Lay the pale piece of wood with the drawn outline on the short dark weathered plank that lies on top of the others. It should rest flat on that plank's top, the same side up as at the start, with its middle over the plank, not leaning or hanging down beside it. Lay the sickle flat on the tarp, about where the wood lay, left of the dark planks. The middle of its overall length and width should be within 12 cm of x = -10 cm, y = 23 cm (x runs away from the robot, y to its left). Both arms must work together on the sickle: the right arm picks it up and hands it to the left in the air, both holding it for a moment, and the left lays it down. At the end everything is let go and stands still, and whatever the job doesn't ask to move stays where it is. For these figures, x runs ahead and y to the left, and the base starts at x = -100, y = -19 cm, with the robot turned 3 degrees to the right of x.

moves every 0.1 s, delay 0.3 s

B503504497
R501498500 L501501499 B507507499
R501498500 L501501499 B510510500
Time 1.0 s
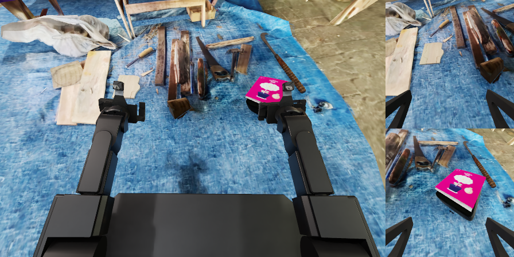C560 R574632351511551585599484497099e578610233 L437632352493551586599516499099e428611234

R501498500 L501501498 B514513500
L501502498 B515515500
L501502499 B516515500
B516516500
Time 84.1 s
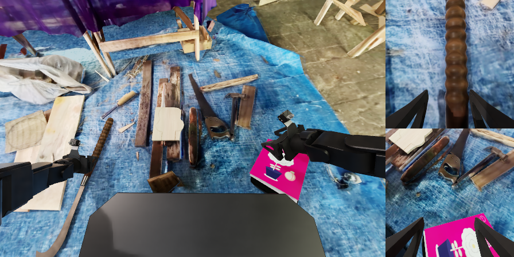C560 R562637316459577550577500564068e630547264 L381692317507581558599500489054e396581265

hold
hold
L498501499
L498501499
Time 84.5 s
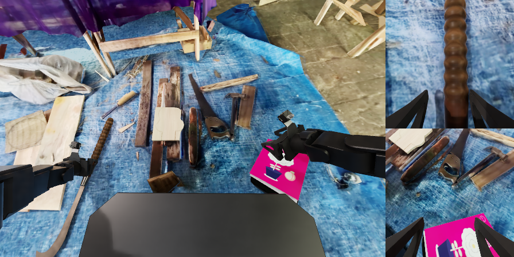C560 R562637316459577550577500564068e630547264 L381693316507582557599500489054e394581264

L498501499
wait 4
L499495496
L499488494
L504473487
L498461482
L507450481500501497500
L518448483500502497500
L530445486501503495505
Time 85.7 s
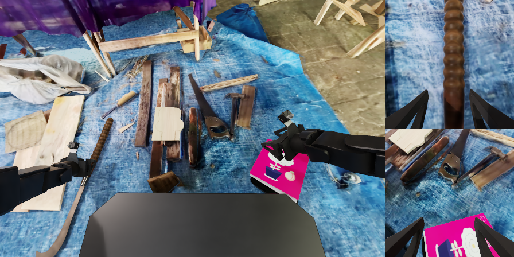C560 R562637316459577550577500564068e630547264 L380685312504582556599502489054e385572259

L530443489502502495505
L522453495502502496500
L516463500502501497500
L510479506503500498500
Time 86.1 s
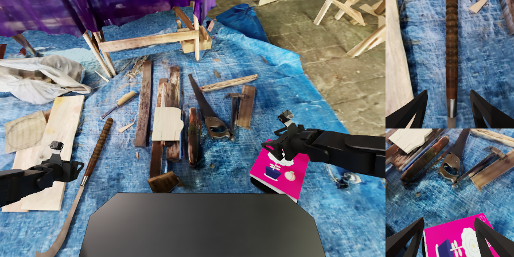C560 R562637316459577550577500564068e630547264 L383666303505584555599502489058e372555251

L508488508503501498500
L501493509
L499493510
L499494509
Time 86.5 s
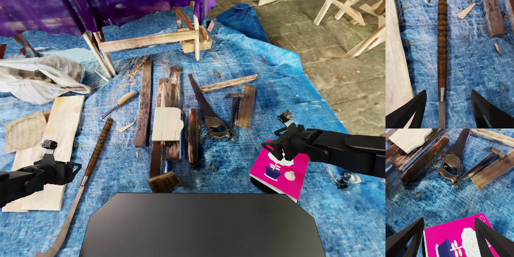C560 R562637316459577550577500564068e630547264 L387658300507584554599499488059e368547247

L499493509
L499494508
L499496506
L498497506
L499499504
L498499503
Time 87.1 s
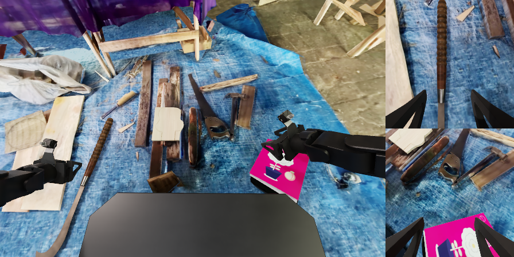C560 R562637316459577550577500564068e630547264 L387657301507583555599499488059e367546247

hold
hold
hold
hold
